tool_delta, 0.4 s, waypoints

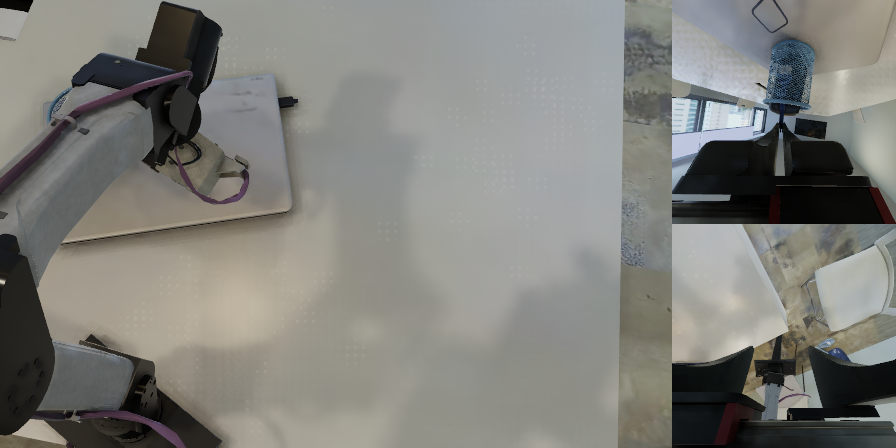R 328 493 -2, 29 87 39, 79 0 -61, 87. L -274 655 410, -50 77 40, -49 13 -86, 6. Camera 811, 0 93 37, 100 0 0

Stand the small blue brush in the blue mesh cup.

R500500500 L514508513496504502514
